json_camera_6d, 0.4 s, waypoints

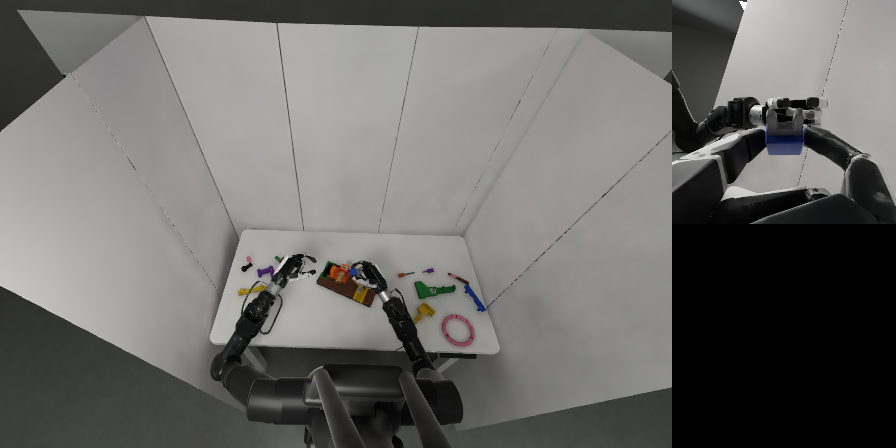R 66 186 1076, -88 -13 -47, -8 -91 40, 25, tips -8 126 177, -6 173 177, -9 119 109, -35 125 113, -59 129 105. L -81 156 1033, 100 2 0, 2 -93 38, 24, tips 7 126 180, 8 173 178, 12 121 112, 39 124 115, 64 129 106. Camera 1200, 1 -64 -77
{"right": {"position": [0.066, 0.186, 1.076], "rotation": [0.475, -0.391, -0.788, -0.084, -0.912, 0.402], "gripper": 0.025, "thumb": [-0.008, 0.126, 0.177], "index": [-0.006, 0.173, 0.177], "middle": [-0.009, 0.119, 0.109], "ring": [-0.035, 0.125, 0.113], "little": [-0.059, 0.129, 0.105]}, "left": {"position": [-0.081, 0.156, 1.033], "rotation": [-0.011, 0.375, 0.927, 0.021, -0.927, 0.375], "gripper": 0.024, "thumb": [0.007, 0.126, 0.180], "index": [0.008, 0.173, 0.178], "middle": [0.012, 0.121, 0.112], "ring": [0.039, 0.124, 0.115], "little": [0.064, 0.129, 0.106]}}

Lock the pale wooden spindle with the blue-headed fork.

{"right": {"position": [0.066, 0.185, 1.076], "rotation": [0.474, -0.391, -0.789, -0.084, -0.912, 0.401], "gripper": 0.000, "thumb": [-0.008, 0.126, 0.177], "index": [-0.006, 0.173, 0.177], "middle": [-0.009, 0.119, 0.108], "ring": [-0.035, 0.125, 0.113], "little": [-0.059, 0.129, 0.105]}, "left": {"position": [-0.042, 0.155, 0.990], "rotation": [0.139, 0.599, 0.789, 0.088, -0.801, 0.593], "gripper": 0.030, "thumb": [0.007, 0.127, 0.180], "index": [0.007, 0.173, 0.178], "middle": [0.012, 0.121, 0.112], "ring": [0.039, 0.124, 0.115], "little": [0.064, 0.129, 0.106]}}
